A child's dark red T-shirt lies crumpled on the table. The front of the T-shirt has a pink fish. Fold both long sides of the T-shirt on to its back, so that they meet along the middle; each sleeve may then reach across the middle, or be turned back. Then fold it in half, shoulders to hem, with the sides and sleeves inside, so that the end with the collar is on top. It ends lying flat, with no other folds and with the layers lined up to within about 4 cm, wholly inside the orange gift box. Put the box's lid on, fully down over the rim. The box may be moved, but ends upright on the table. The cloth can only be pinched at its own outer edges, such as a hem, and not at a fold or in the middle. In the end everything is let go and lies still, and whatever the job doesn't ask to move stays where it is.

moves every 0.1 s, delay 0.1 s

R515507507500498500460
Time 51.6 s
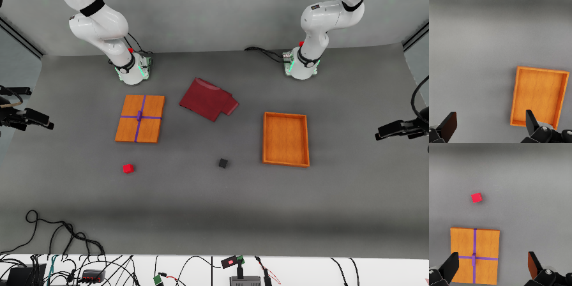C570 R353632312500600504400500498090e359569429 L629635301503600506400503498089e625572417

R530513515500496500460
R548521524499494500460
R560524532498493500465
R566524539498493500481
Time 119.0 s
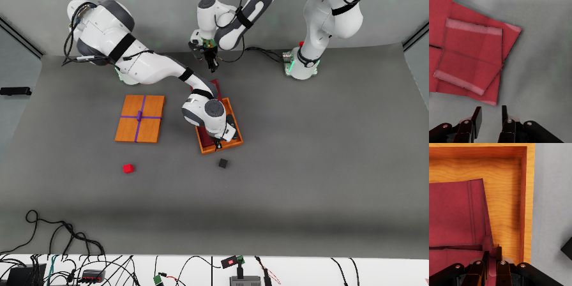C570 R495731334500600500526500404012e403611391 L488709437500600500453500588030e587576433

hold
hold
hold
hold
R500500501500500500514
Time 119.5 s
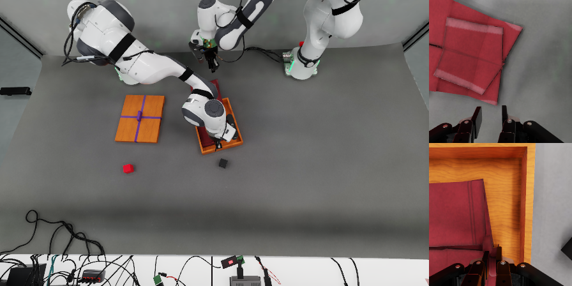C570 R495731334500600500526500404012e403611391 L489710437501600500453500588030e587576433

R500500501500500500514
R500500501500500500514
R499500501500500500506
hold
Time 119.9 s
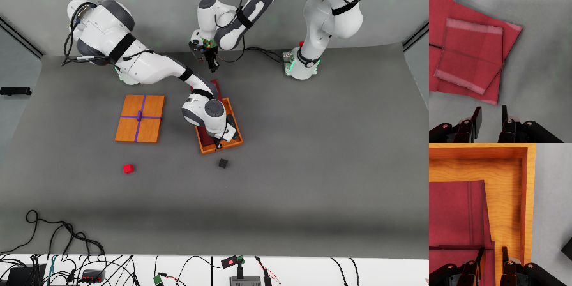C570 R495731334500600500526500404026e403611391 L489710437501600500453500588030e587576433

hold
hold
hold
hold
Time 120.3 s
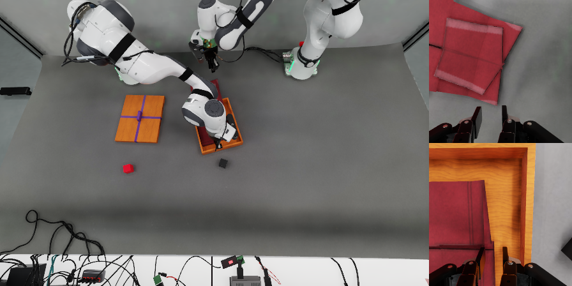C570 R495731334500600500526500404026e403611391 L489710437501600500453500588030e587576433

hold
hold
hold
hold
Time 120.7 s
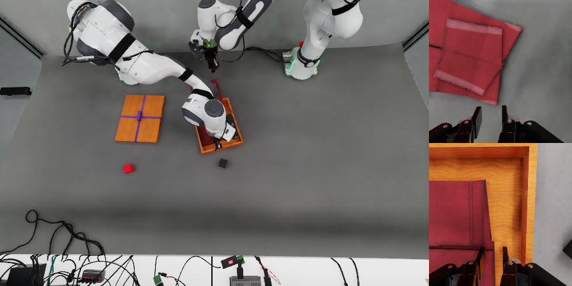C570 R494732335500600501526501404026e403611391 L488710437500600500453500588030e587576433

R500482499
R500465499
R497447500500501500500
R493434501500502501500
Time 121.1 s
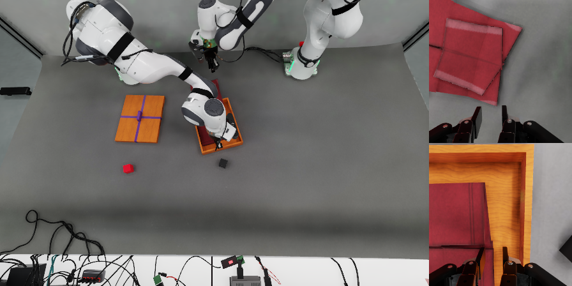C570 R496728334501600501526500403026e402610391 L488710437500600500452500588030e587576433

R476441508501509502500 L504514501500506500500
R460453515502516503500 L508528503500512500500
R446471521503523503500 L509541503500514500500
R437483524503527503500 L507550502501514500500
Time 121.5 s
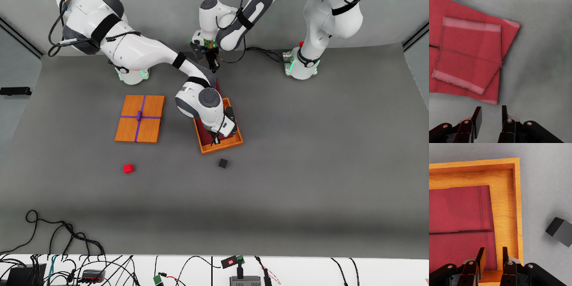C570 R492713335502600502518502402026e398600395 L490712437500600499456501590030e586576432

R436489525502528503500 L502552502501511499500
R437489525502528503500 L497551501502508499500
R439488525501529503500 L494543501502505499500
R441486525501529503500 L492535501501503499500
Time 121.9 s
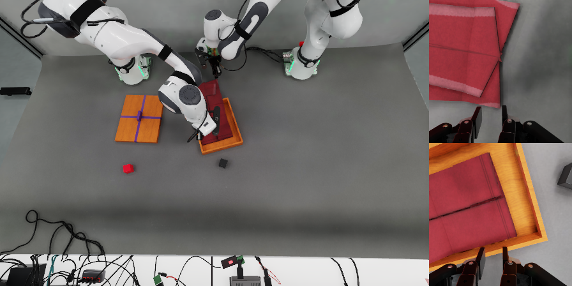C570 R475710341501600507492507401026e389590401 L493724438500600499464501593030e582580429

R441486524501529503500 L491527500
R441486523500529503500 L490522499
R441487521500529503500 L490516499
R441487520500529503500 L490513498
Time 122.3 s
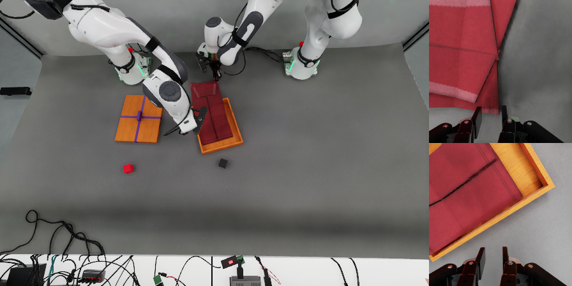C570 R459709348500599511466510406026e382581409 L494731438501600500466500594030e578583427

R441488520500529503500 L490510498
R441488519500530504500 L491509498
R442489519500530504500 L491510499
R443489519500529504500 L492510499
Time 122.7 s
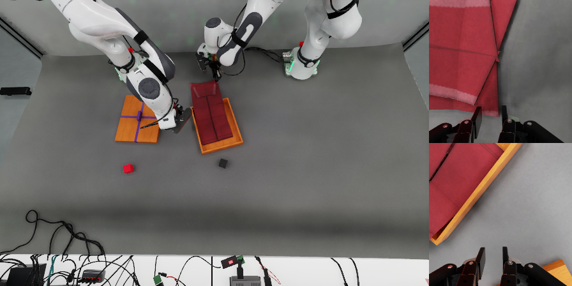C570 R443708354500599515442512419026e376575418 L493731438500600500466500594030e577583427

R444490519499529504500 L493509499
R444491519499529504500 L495508500
R444492519499529504500 L497505500
R445492519500529505500
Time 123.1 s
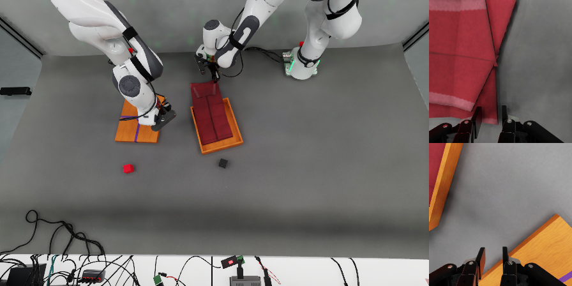C570 R426708360501598518422511438026e372570427 L491733438500600500466500594030e575585426

R445492518500529505500
R446492518500529505500 L502499499
R446492519500529505500 L503499499
R446492519501529505500 L503499499
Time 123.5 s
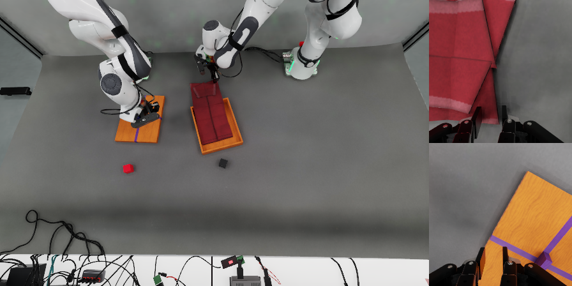C570 R410709365500598520408508461026e369568436 L491734438500600500466500594030e575586425

R447493520501529505500 L503499499
R447493520501529506500 L503499499
R452502519501526505500 L502499499
R457511518501524505500 L502499499
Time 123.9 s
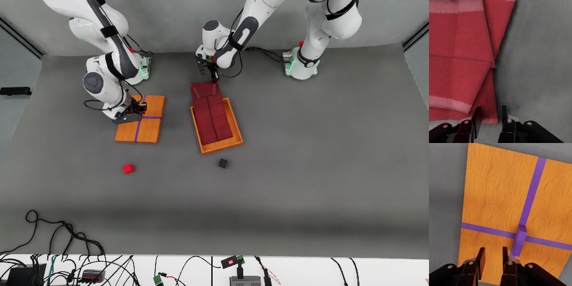C570 R393710371501597523401504487026e366567442 L491734438500600500466500594030e575586425

R471521512500517504500 L502499499
R484529505499512503500 L502499499
R494522499499507502500 L502499500
R500514496499504501500 L502499500
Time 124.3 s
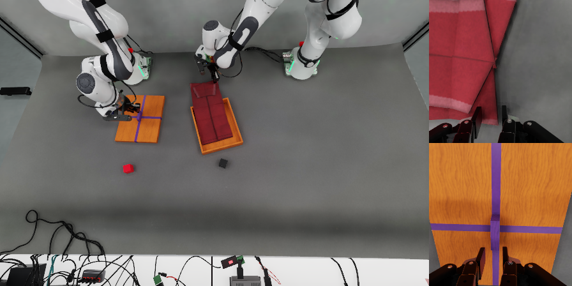C570 R384716376502597523400501503026e365567443 L491734438500600500466500594030e575586425

R501506493499503501500 L502499500
R501501492 L502499500
R501499492499503501500
R500499492
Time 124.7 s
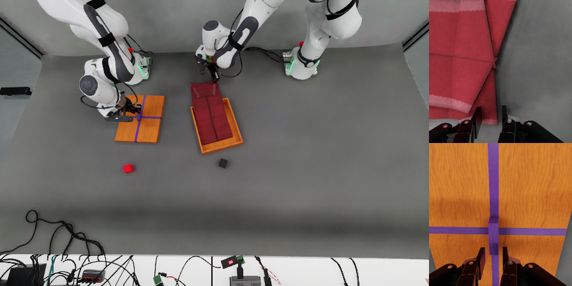C570 R384719377502597524400501504026e365567440 L491734438501600500466500594030e575586425

R500499493
R501499494
R501500496
R502500498
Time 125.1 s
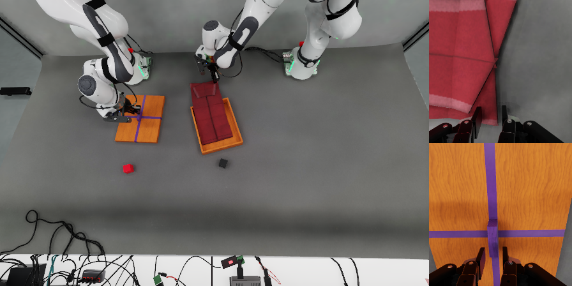C570 R384719375502597522400501507026e365567440 L491734438501600500466500594030e575586425

hold
hold
hold
hold
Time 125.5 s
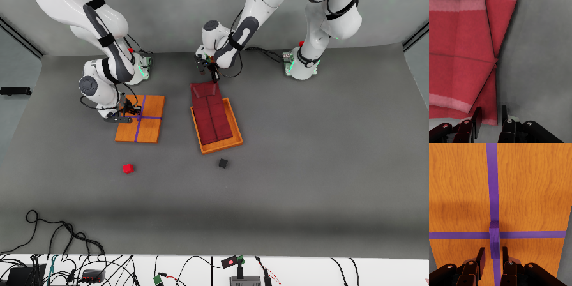C570 R384719375502597523400500506026e365567439 L491734438501600500466500594030e575586425

hold
hold
hold
hold
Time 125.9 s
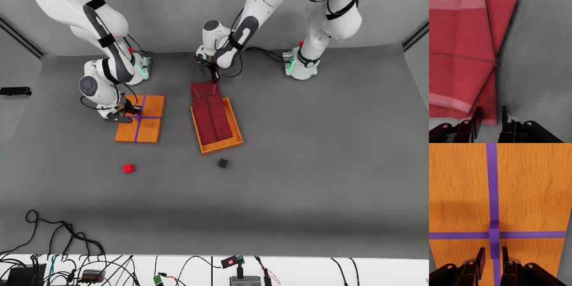C570 R384719375502597523400500506026e365567439 L492734438501600500466501594030e575586426

hold
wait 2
L498499500501500501470
L498499500501500501470
L498499500501500501471
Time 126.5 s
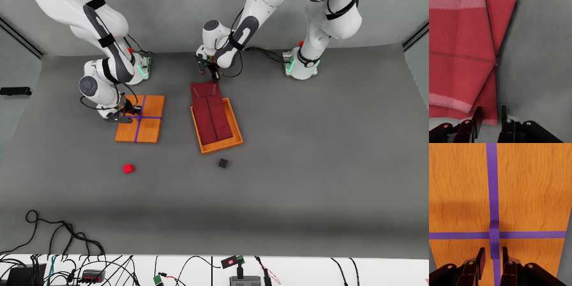C570 R384719375502597523400500506026e365567439 L492733438501600500467501594021e575586426

L499501500501500500488
L499501500501500501489
L498501500501500501489
L498501501
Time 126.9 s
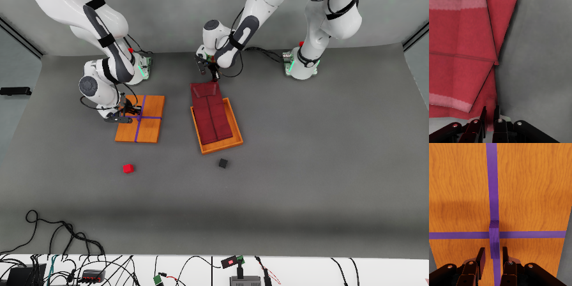C570 R384719375502597523400500506026e365567439 L492733438501600499466501594012e575585426

L498500501
L498500502
L498501502
L499501501
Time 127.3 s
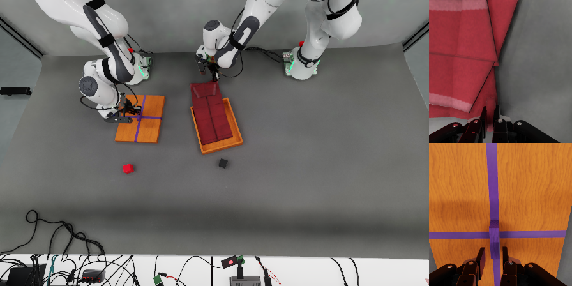C570 R384719375502597523400500506026e365567439 L492733438500600500466500594012e575585425

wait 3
L500485498501496497490
L500468496503493494490
L502449490503491492490
L503435482502492490490
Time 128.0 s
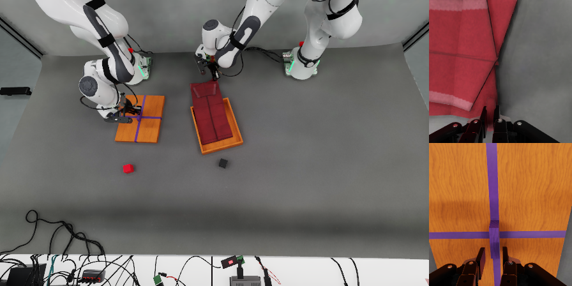C570 R384719375502597523400500506026e365567439 L491730438502600503463498593012e577584425

L506427473501495490490
L508426469501498491490
L510428465502501492490
L512431462502503493490
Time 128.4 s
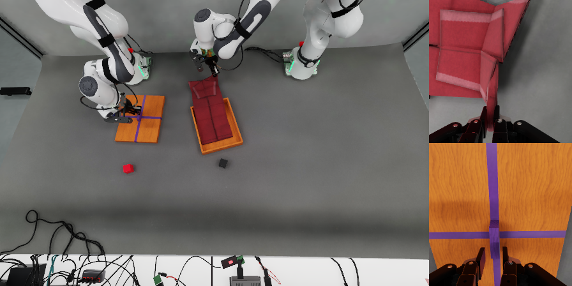C570 R384719375502597523400500506026e365567439 L492712430511599505459500591012e585578427

L513436458503505493490
L513440454503506494490
L513445451503506495490
L513449448503506496490
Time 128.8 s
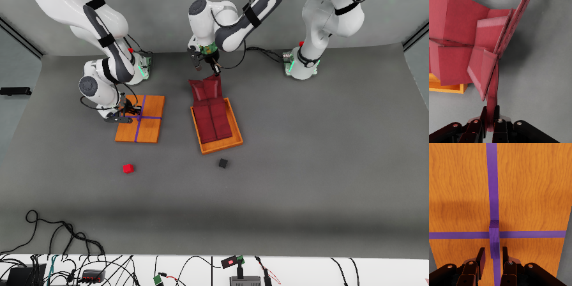C570 R384719375502597523400500506026e365567439 L496694415517598505465501594012e591574429

L513455445503506496490
L514459443503506497490
L515472440504506498490
L516483437505506499490
